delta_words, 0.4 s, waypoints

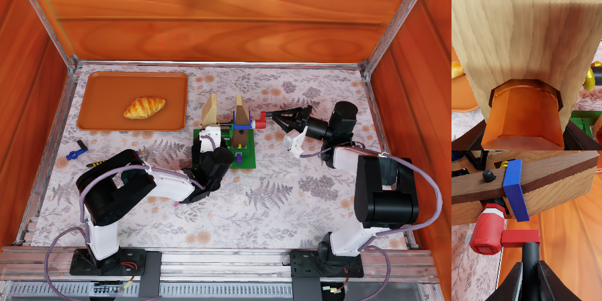R 169 760 526, -91 9 41, -2 -98 19, 14. L -29 839 506, -4 27 96, 100 2 3, 42. Camera 957, 2 88 48, 100 -3 0

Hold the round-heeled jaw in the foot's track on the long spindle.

R right 3 down 7 away 18 tipnear 2 cw 3 close 14 L right 3 up 2 near 1 tipright 1 close 42
